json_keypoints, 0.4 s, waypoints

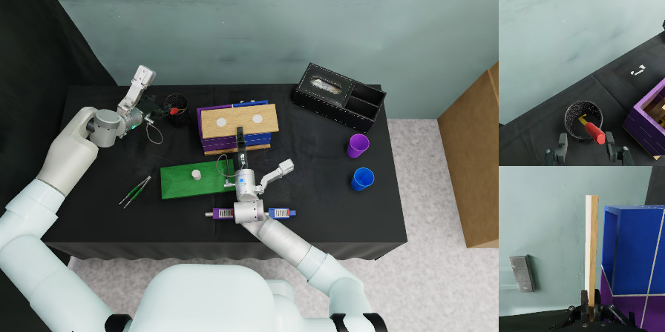R 556 -10 184, 99 11 -2, -2 0 -100, 6. L 641 237 210, 69 -32 -65, -49 -87 -9, 50. Camera 46 -43 1177, 37 0 -93, 0 -100 -1
{"right": {"points": [437.1, -22.8, 185.6, 556.7, -10.2, 196.6, 556.2, -10.2, 170.5]}, "left": {"points": [558.7, 275.1, 288.8, 624.0, 206.7, 207.1, 658.1, 267.1, 213.5]}}

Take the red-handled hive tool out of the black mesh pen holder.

{"right": {"points": [484.8, -87.6, 252.9, 604.3, -98.6, 263.4, 604.4, -98.6, 243.4]}, "left": {"points": [529.7, 292.6, 201.1, 605.3, 209.1, 147.1, 646.4, 260.6, 170.0]}}
